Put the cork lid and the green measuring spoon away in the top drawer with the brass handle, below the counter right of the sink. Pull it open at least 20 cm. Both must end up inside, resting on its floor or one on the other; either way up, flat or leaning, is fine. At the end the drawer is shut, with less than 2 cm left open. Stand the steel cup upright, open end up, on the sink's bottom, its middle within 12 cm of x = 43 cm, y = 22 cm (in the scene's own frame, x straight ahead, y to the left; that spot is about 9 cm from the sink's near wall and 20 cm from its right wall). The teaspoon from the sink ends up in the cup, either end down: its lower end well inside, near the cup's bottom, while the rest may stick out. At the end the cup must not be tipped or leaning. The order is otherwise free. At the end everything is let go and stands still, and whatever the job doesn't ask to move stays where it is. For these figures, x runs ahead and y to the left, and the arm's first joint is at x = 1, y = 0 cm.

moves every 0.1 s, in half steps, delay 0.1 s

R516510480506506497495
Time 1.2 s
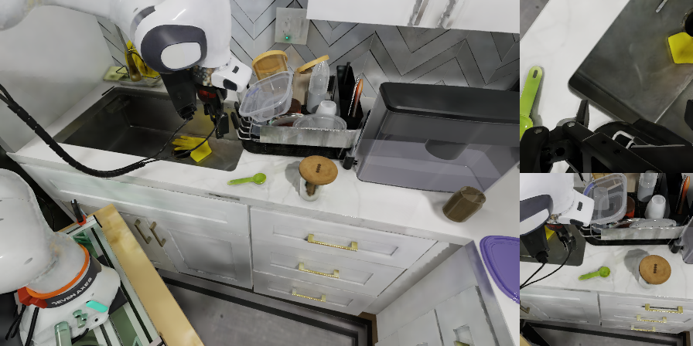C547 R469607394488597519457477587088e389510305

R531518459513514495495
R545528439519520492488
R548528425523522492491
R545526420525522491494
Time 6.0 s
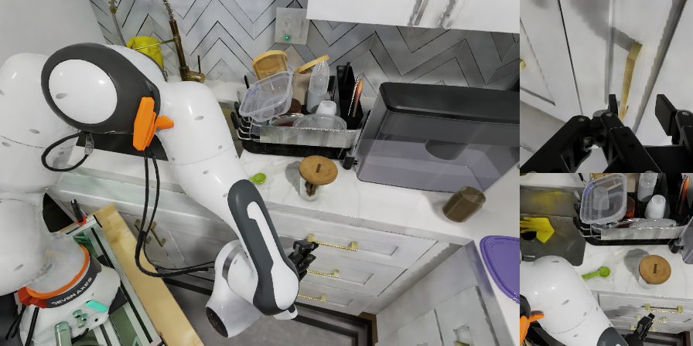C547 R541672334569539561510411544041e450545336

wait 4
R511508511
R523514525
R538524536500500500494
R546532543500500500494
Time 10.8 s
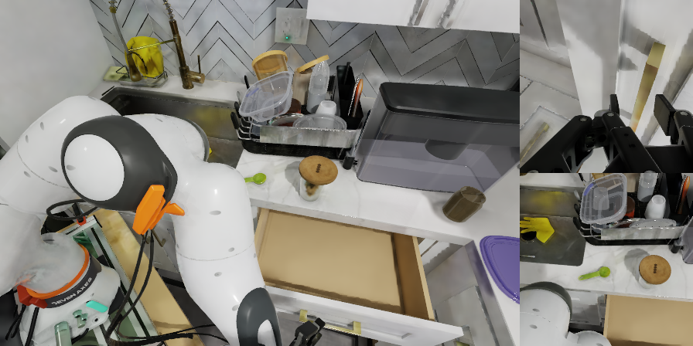C547 R538678286569539561511411544038e464558314

R496498502
hold
hold
hold
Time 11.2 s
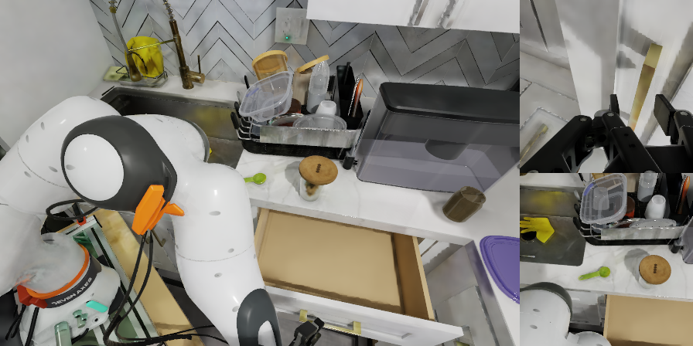C547 R538678286569538562510411544038e464558314

R477488489
R454478475
R427444472494504499500
R408414476488508499500
R402382495486510498500
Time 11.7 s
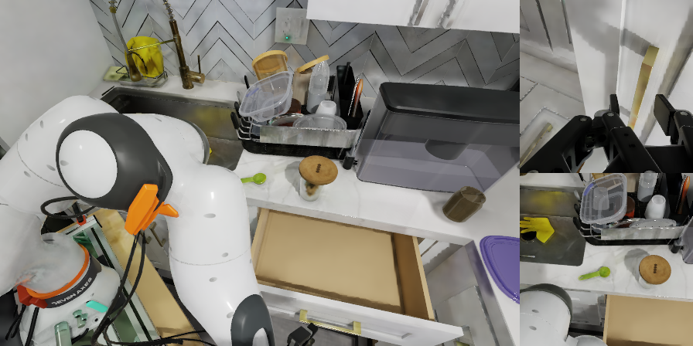C547 R530675280567542561512413547038e461553315

R402360517484512496500
R414352547492510497500
R424352572502506496500
R446362603519500494500
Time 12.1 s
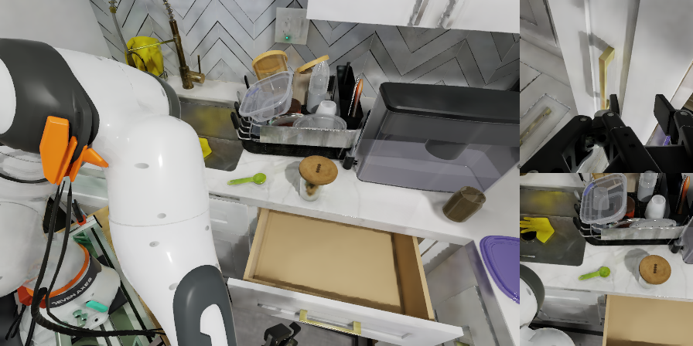C547 R519656282568546557512416553038e448536317

R469372619533496494500
R488384629543492495500
R500392631545488497500
R508398630547486497500
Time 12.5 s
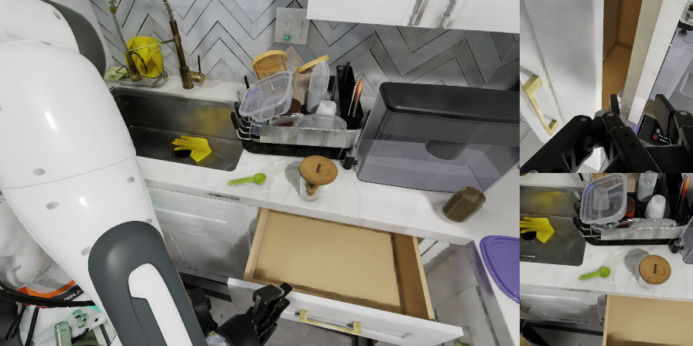C547 R516639299566534568507408539038e431522314

R512398630549484497500
R514398632549482497500
R514400630549482497500
R520414615540486498500
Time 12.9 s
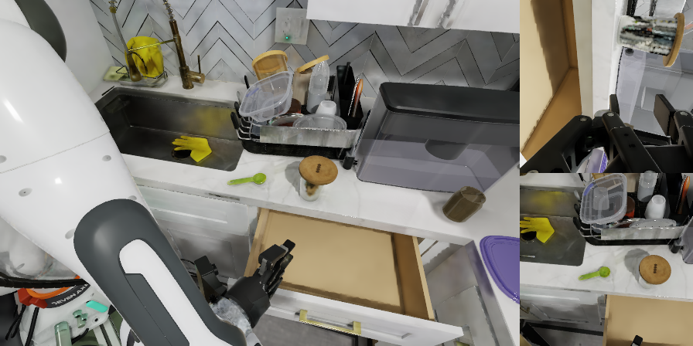C547 R518625319558515580502402517038e425518312

R526432593530492497500
R528448574522496498500
R528458557518498500500
R523466543516500500500
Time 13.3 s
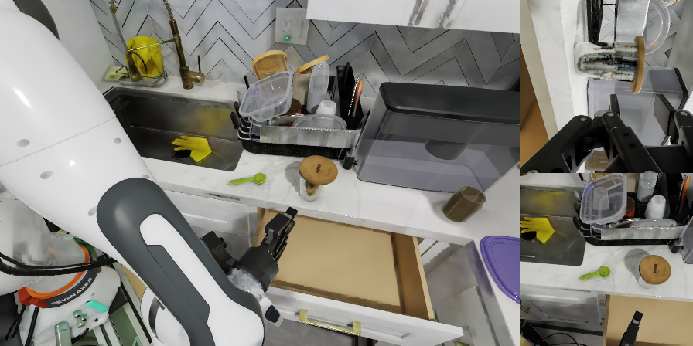C547 R520618332553505585500400506038e425518313

R524472535512502501500
R523480529508504501500
R523484525506504501500
R523488525506506501500
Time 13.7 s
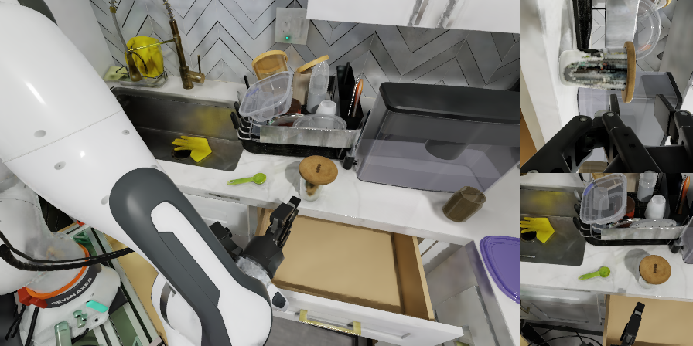C547 R522616336551502586499400502038e425518314

R524490523506506503500
R524492523504506502500
R524494521504504502500
R522496517502504502500
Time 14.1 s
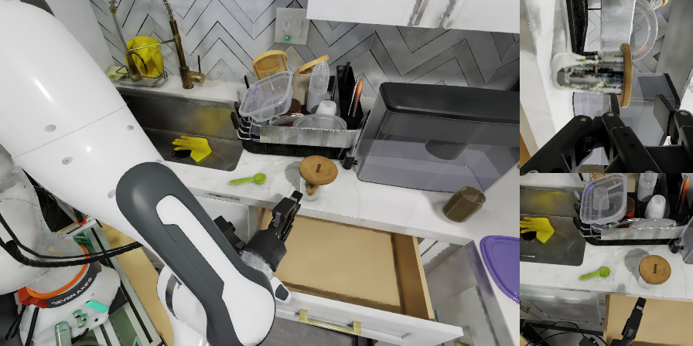C547 R523614339551500586499400501038e425518314

R519498510502506504500
R517500506502506504500
R516502504502506504500
R516502504502506504500
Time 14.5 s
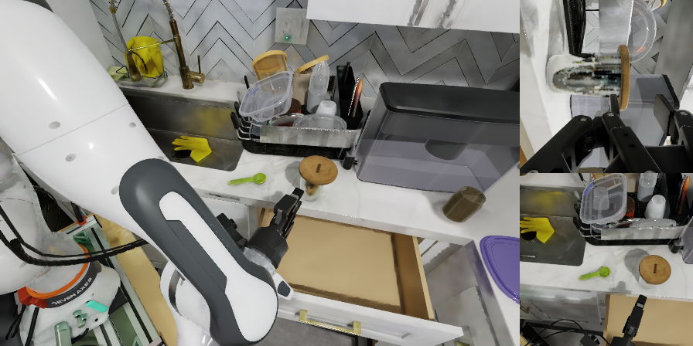C547 R524614340551500586499400500038e425518315

R516502504502506504500
R514502504
R510502503
R506500503
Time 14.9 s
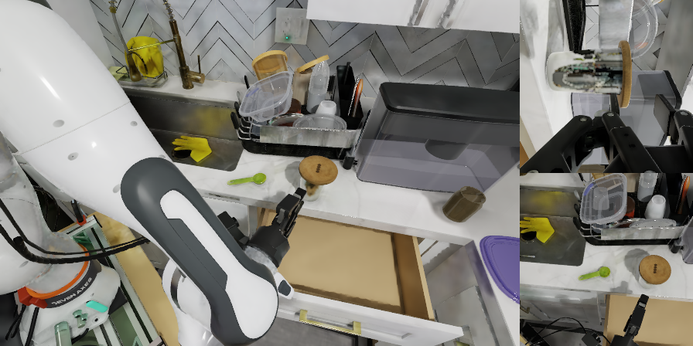C547 R526614340553500585500400500038e425518315

hold
hold
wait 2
R506498517
R514498534
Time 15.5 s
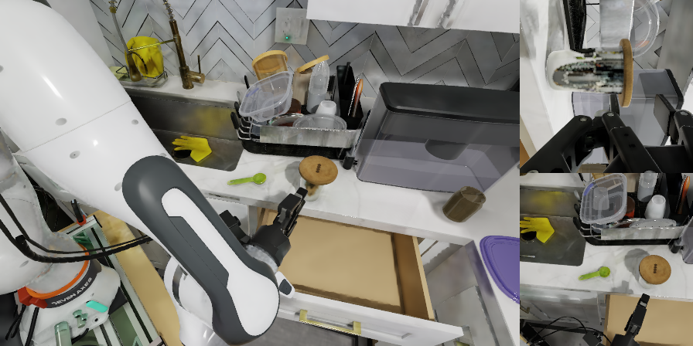C547 R526614340554500584501400500038e425518315

R523500549
R528500559
R528502553
R527504543
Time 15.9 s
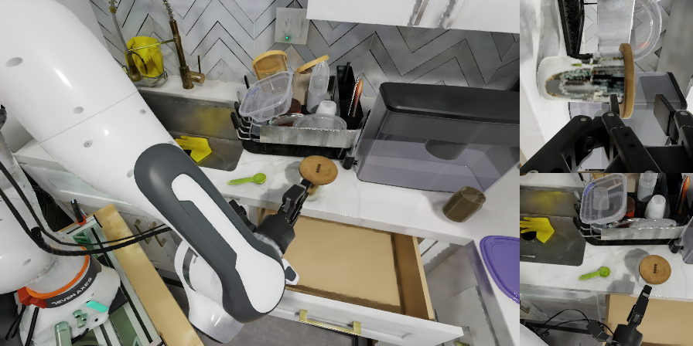C547 R530614349554499584500400499038e425519317

R519506524498500500462
R511508509498500500462
R506508501498500500466
R502508496498500500475
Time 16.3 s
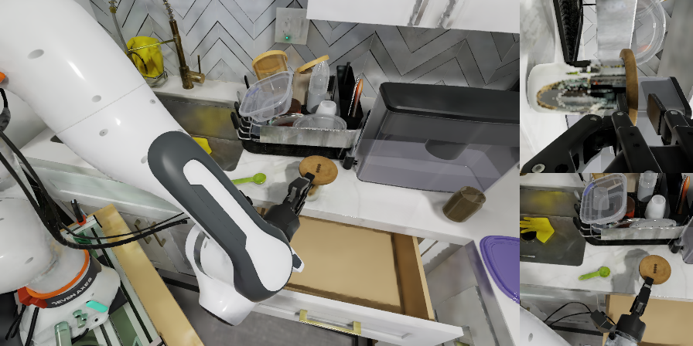C547 R532614352553499585500400499015e426519319

R502506496498500500485
R502506496498500500490
R502506496498500500491
R500506496498500500491
R500506496
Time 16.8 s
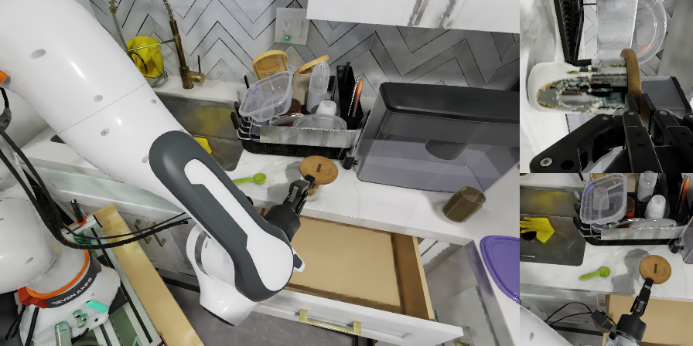C547 R532614352553500585500400500010e425519319

R500506496
R498506496
R498506496
R495486491
R493466487
R479450470
R463432456
R458432459
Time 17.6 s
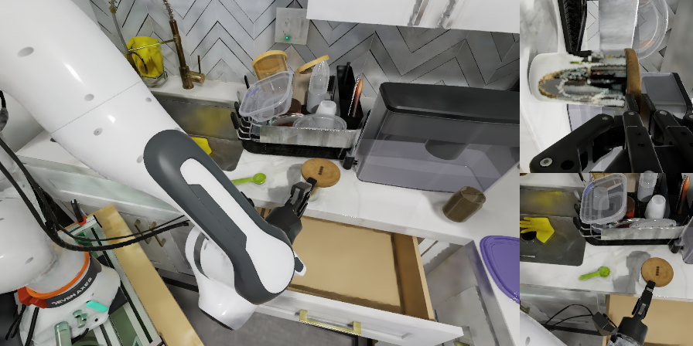C547 R533612348554503584501400503010e423518316

R459436469506498499491
R460450484508498499491
R463460492508496499491
R464466496506496499491
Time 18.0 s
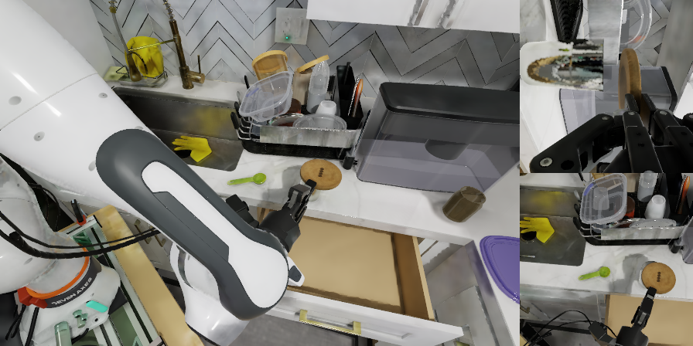C547 R530607343555502584500400502010e418515310

R468468497506496501491
R472470499506496501491
R476472501506496499491
R477474504506496499491
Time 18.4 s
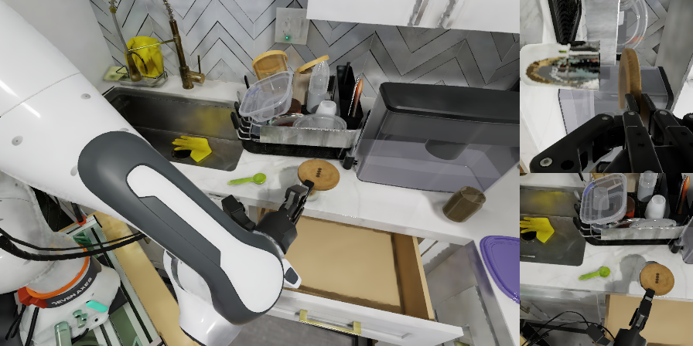C547 R529606341555502584501400502010e416514308

R477476506504496498491
R477476506504496498491
R477476506504496498491
R481478504506496499491
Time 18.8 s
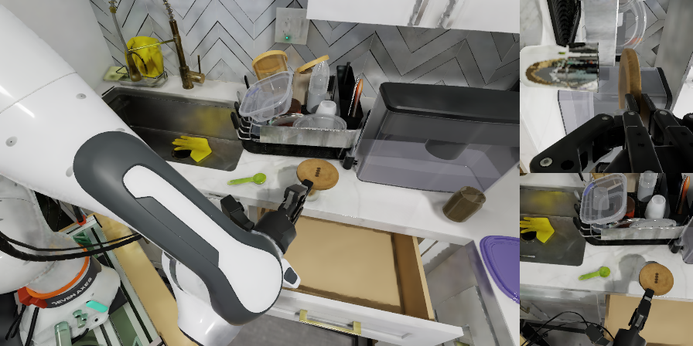C547 R528605342554502584501400502010e415514307

R488482501
R494490499
R498496500
hold
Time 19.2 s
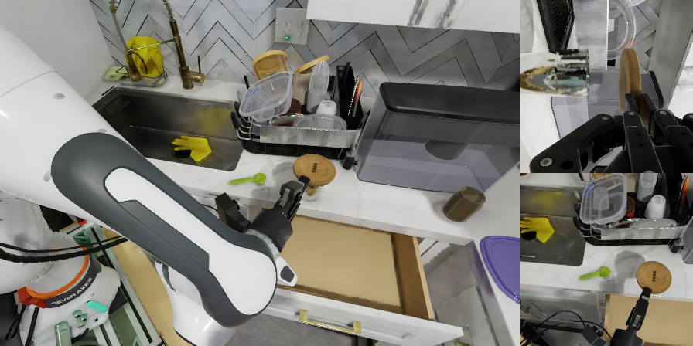C547 R526603342553500585500400500010e412513305

R502504502
R502504502
R502504502
R502504502
R502504502
R502504502
R502504502
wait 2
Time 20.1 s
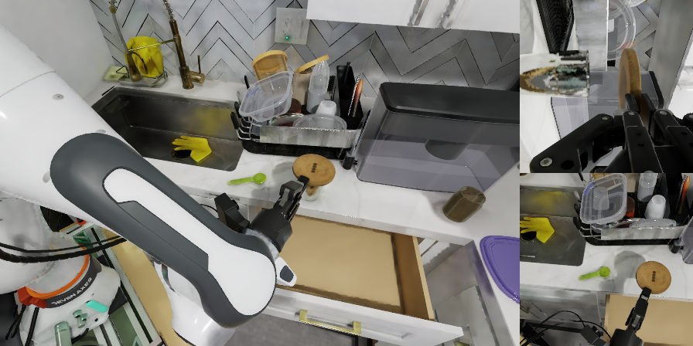C547 R526603342553500585500400500010e412513305

hold
hold
R504498498
R504498498
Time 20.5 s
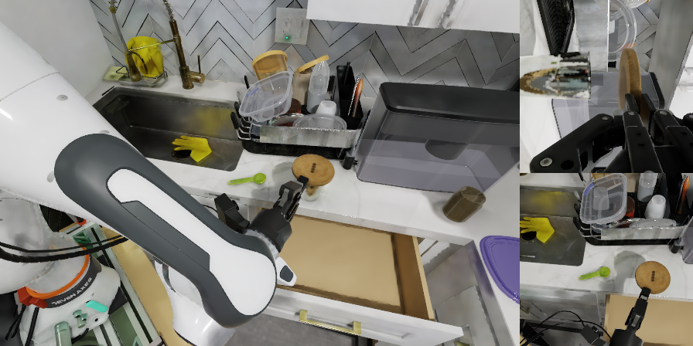C547 R526603342553500585500400500010e413513305

R504498498
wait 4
R496498479493506505491
R492494461489508513491
R489498436479514522491
R485490420475518527491
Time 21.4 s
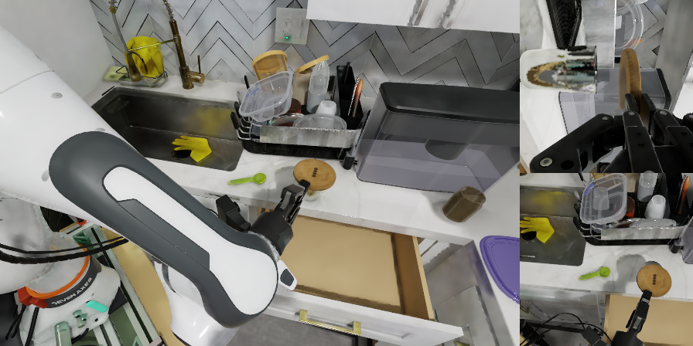C547 R526606338555508583506400506010e409513302

R489496418471520529491
R494504427471522529491
R504530444471522529491
R515554459468520531491
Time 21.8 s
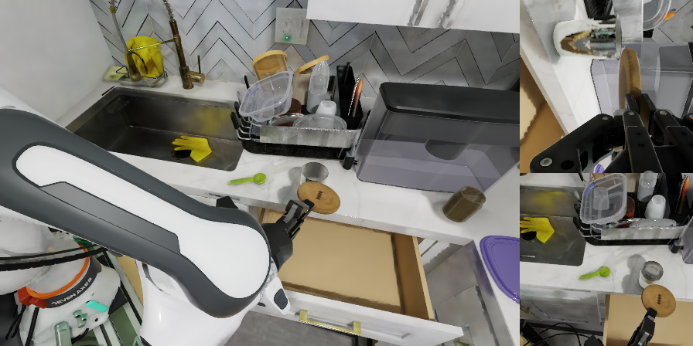C547 R527608326561529574523404518010e401512296

R525576475468518531491
R536588484468516531491
R540588488471514527491
R545594493471514527491
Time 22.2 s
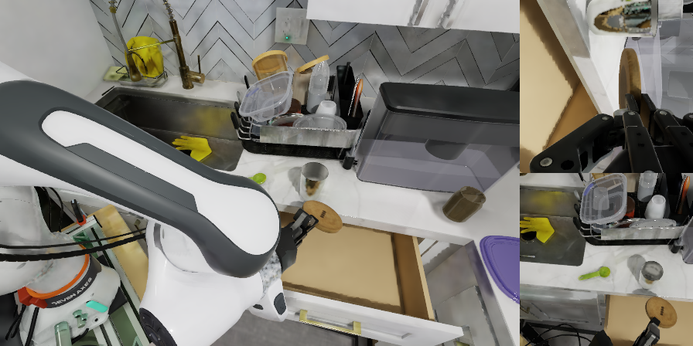C547 R531618323561546564538412528010e404512299

R551596495471516527491
R555596498471516525491
R559598498471518525491
R561600497471518525491
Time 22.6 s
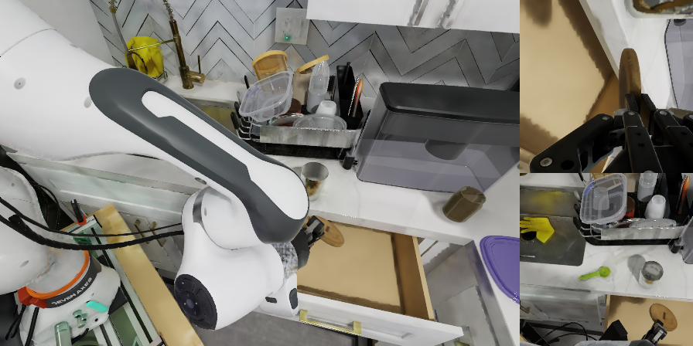C547 R536630323557561555550421535010e415515310

R559600494471518523491
R559600492471518523491
R559600490471520523491
R559598490471520523491
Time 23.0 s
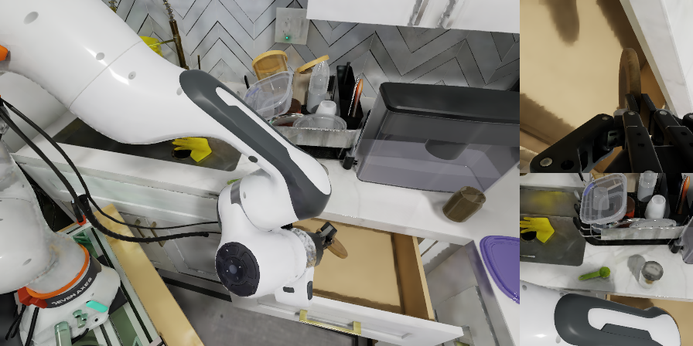C547 R543644323552573544562432540010e427521322

R555598490472516521491
R553598490474514519491
R545586489476512514491
R538584488481510510491
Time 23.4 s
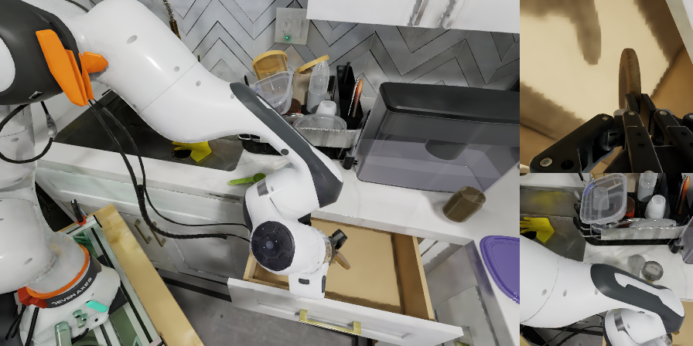C547 R550658324546582533571443542010e437530333

R531584489485508506491
R525578491490506503491
R523572490492506499491
R521546488494504497527
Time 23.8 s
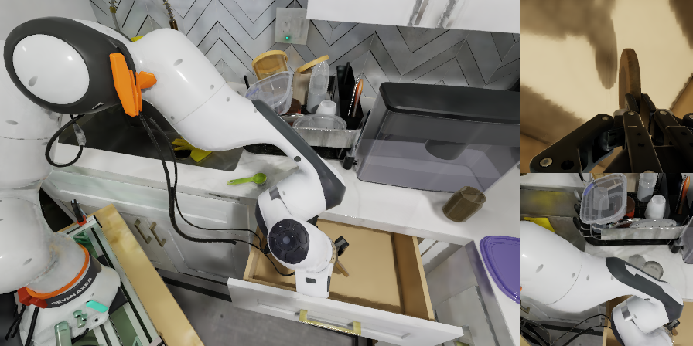C547 R552670325543586528574449543010e444539338

R518524486496504496527
R515504488497502494525
R513494489497502494516
R509492491497500494507
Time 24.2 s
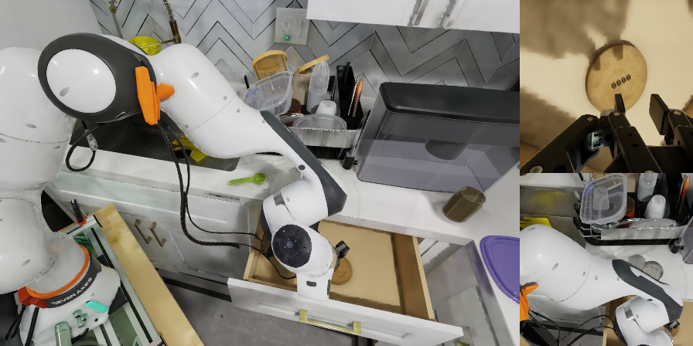C547 R553674324543586527575449542037e447543340

R507494491497500494500
R503496492
R501496494
R498494498
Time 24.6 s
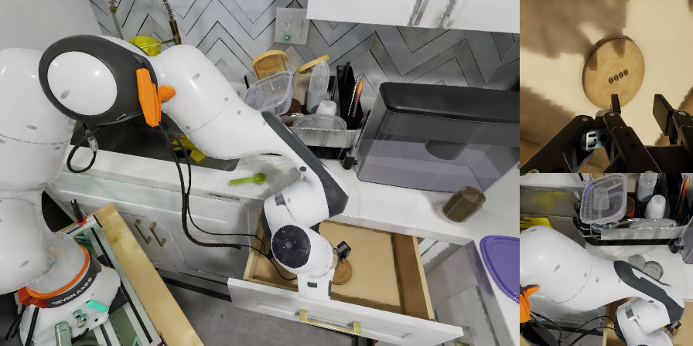C547 R554674323545585526574448543036e447543339

R498492502
R498492504
R498494504
R482474498
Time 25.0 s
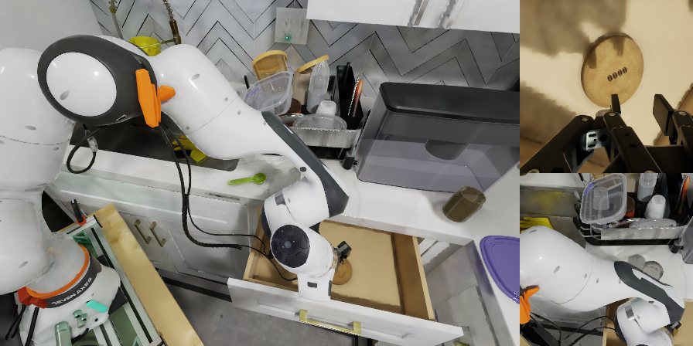C547 R555673323546585526573448543036e446542339

R469454493500496502500
R441432504495484506500
R420414517491470511500
R404410534486462515500
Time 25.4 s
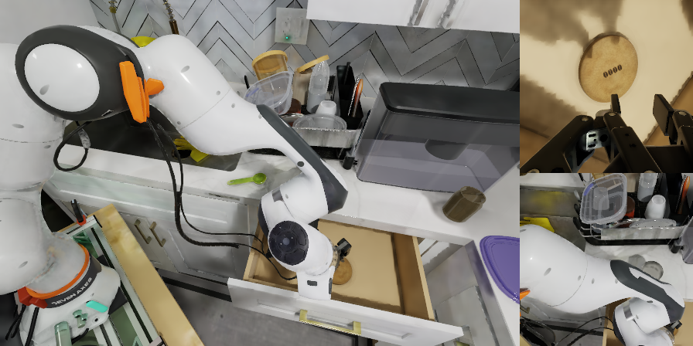C547 R552666323544586526570449550036e442536336

R394412547486460517500
R389418554484458518500
R388424552484458518500
R388428550484458518500
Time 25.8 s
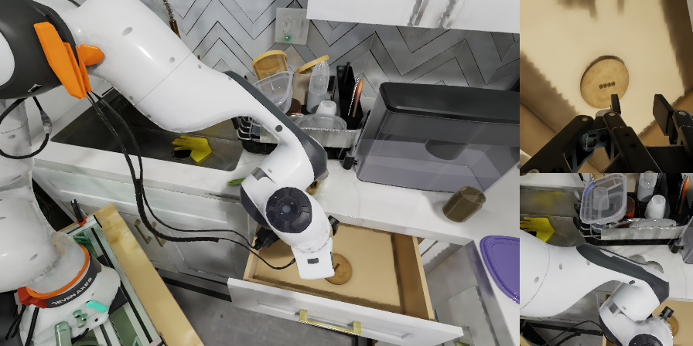C547 R541652330532591527559459570036e429525330

R388430548484458518500
R386432546486458521500
R384432548485460523500
R384432546487460523500
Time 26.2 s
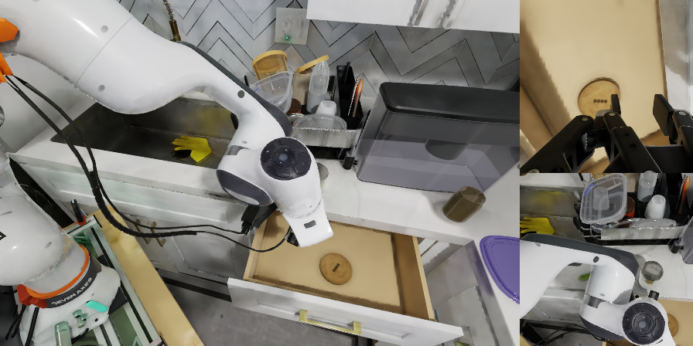C547 R529640337521595522542471586036e417516320

R385432544487460523500
R385432542487460523500
R387432540485460523500
R390432550481460522500
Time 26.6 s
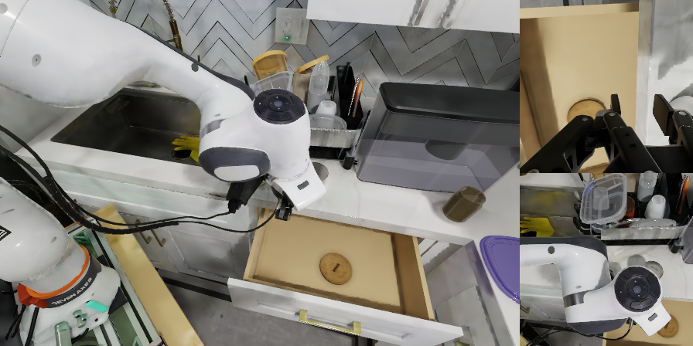C547 R516628345510598519522479595036e407512306

R393434557479460522500
R409446558480470520500
R427456556480478516500
R442468554478484514500
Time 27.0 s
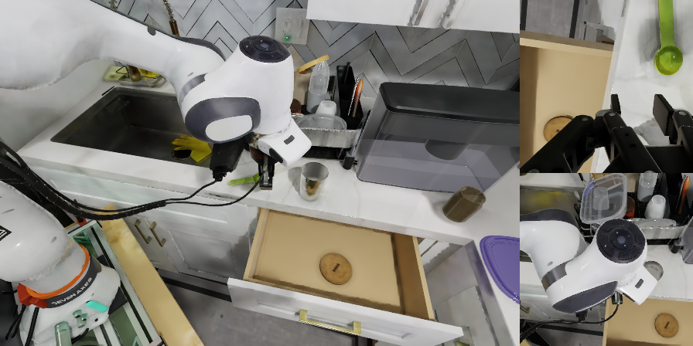C547 R503617357501599516502484599036e401512298

R450486551478488514500
R457502546479490512500
R464512534481494512500
R473518525481496510500
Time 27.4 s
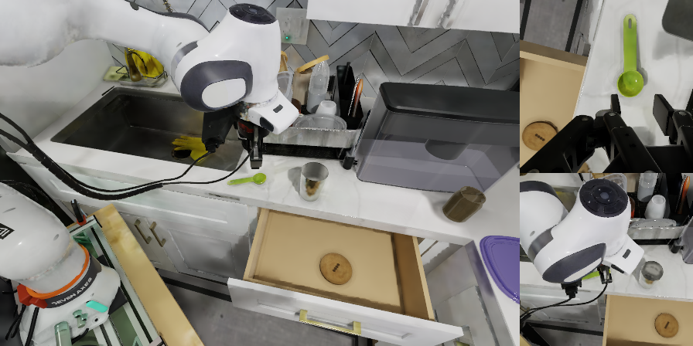C547 R497613368498599513493486599036e400511299

R481520512481500510500
R488528501483504510500
R491534493483506508500
R493536489485506508500
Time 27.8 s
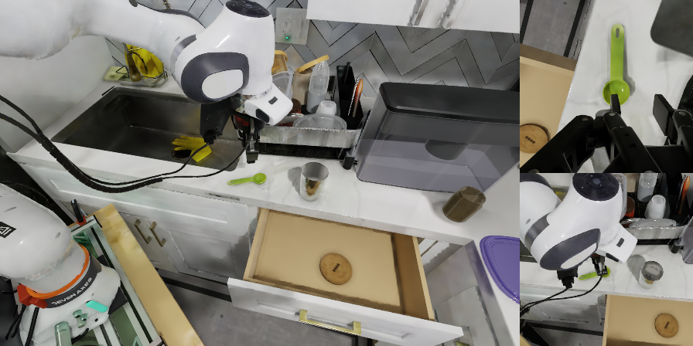C547 R495614371496599511491489599036e401511301

R493538491485506508500
R493538493487506507500
R492540495487506507500
R492540495489506507500
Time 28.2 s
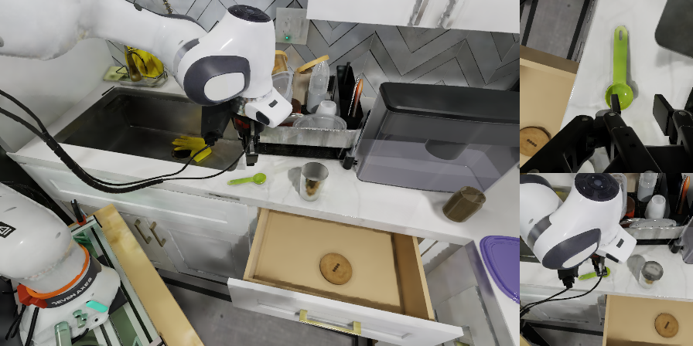C547 R494616371496599509490490599036e402511303

R492536495489506505500
R494532495491506505500
R492528495491506505500
R492524495491506505500
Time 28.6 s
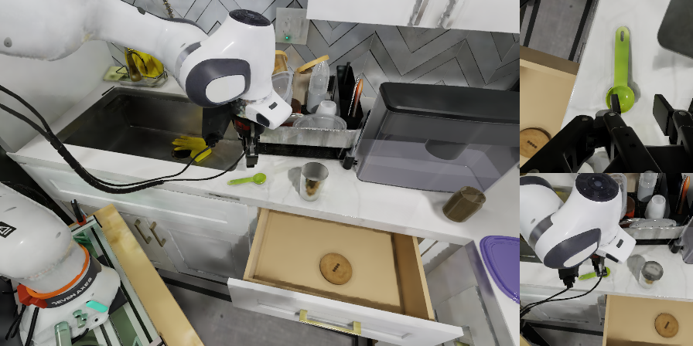C547 R494618371495600508490491599036e402511304

R493524493491506505500
R493524493493506505500
R495522493493506505500
R497516494494506503500
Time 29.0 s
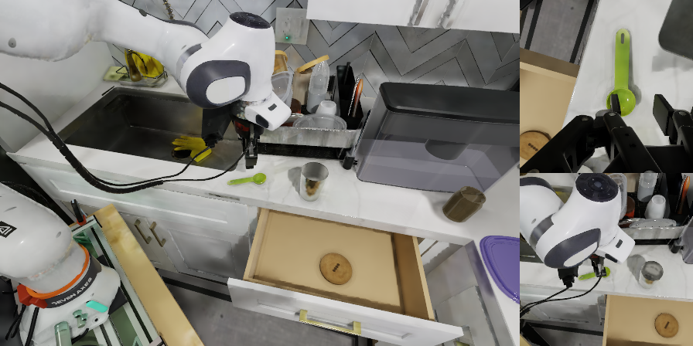C547 R493620371494600507492493599036e403511305

R499506494496504504500
R500500496
R502494496
R502492496
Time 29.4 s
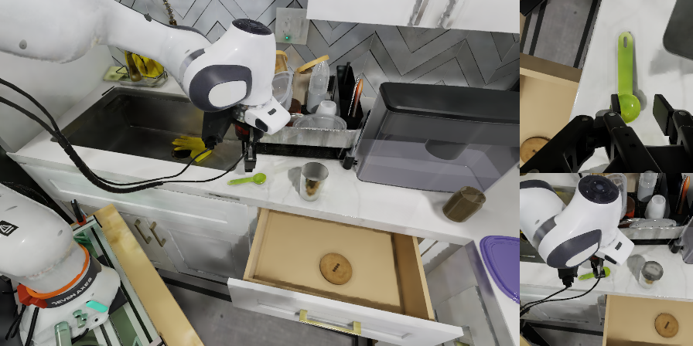C547 R493622371493600505494494600036e404511306

R502492498
R500494498
hold
hold
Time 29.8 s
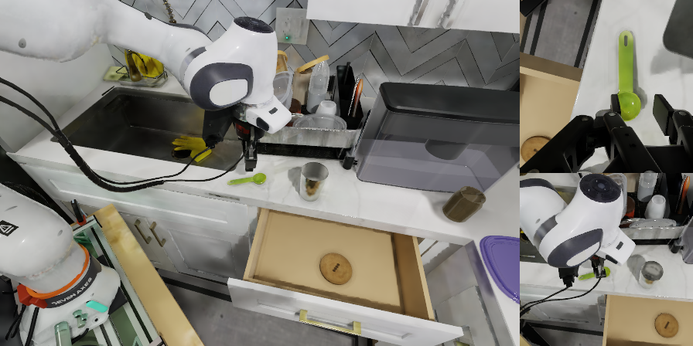C547 R494621371493600505494494600036e404511306

hold
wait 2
R498522502
R496542502500496498500
R494564503
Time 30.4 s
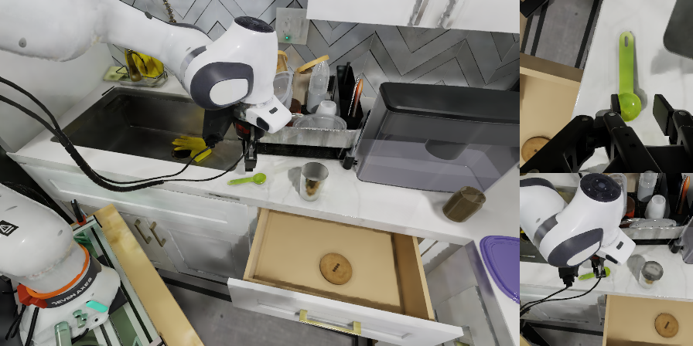C547 R493623370492600504494496600036e405512308

R495580506500496496500
R495582506
R497580508
R497568508504498498500
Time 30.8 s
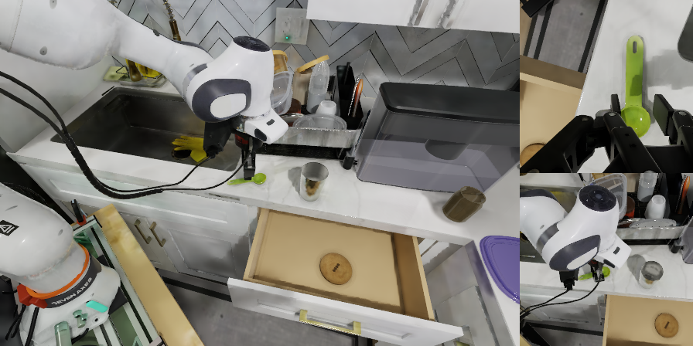C547 R492632370493600502493498600036e406512312

R499560508506498499500
R501540508506498497464
R503526506506498497464
R501514506508498497467
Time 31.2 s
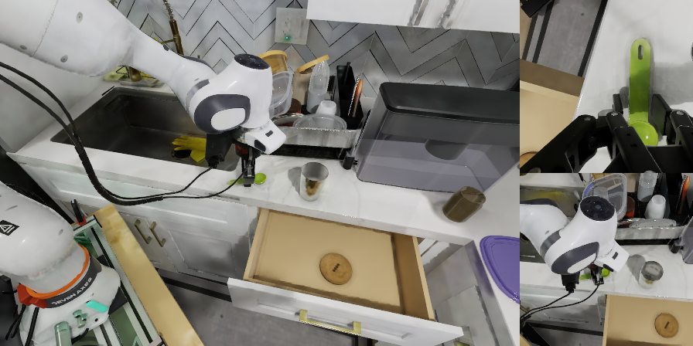C547 R492638371493600500492499600023e408513316

R501510506508498497477
R500508504508500497481
R500508504508500499481
R498508502506500499481
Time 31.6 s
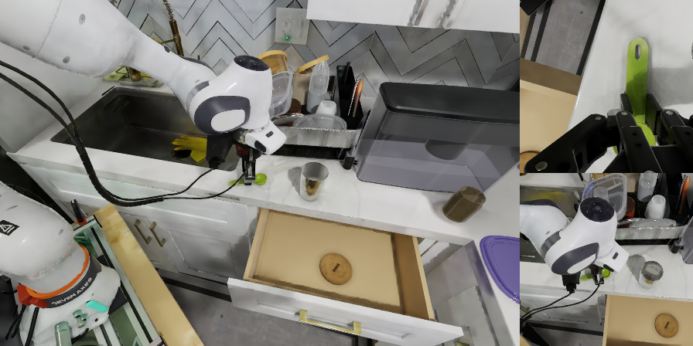C547 R492638371493600502492497600019e408513316

R496508500
R494508497
R494508497
R494508497
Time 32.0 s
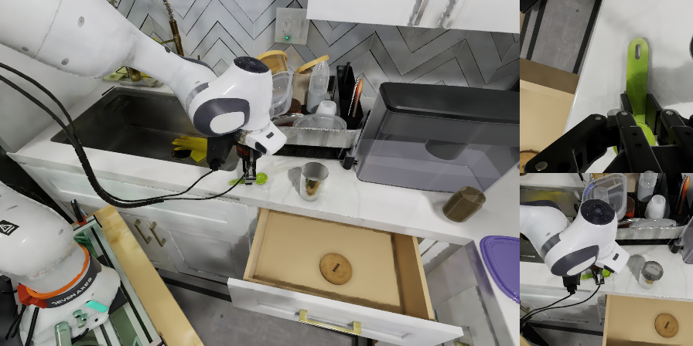C547 R493638372494600504492496600019e408513315

R495486493
R495464489
R489438469
R484414448
R479414433
R475422431
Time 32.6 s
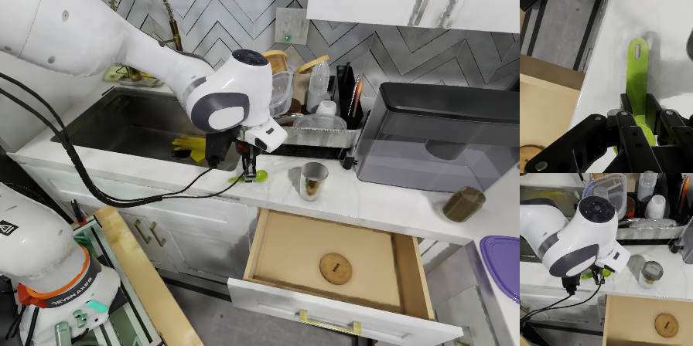C547 R493631368494600505490495599019e405512310

R476446447
R480468464
R485482476
R488490483494502501490
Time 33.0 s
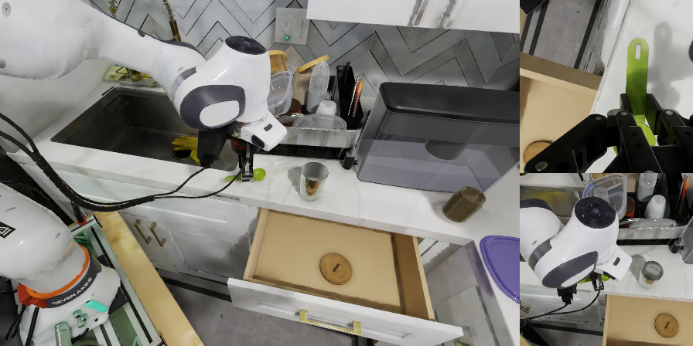C547 R491625364494600507490492599019e402511301

R492492483492502501490
R494492483492502499490
R495490487494502499490
R497490492
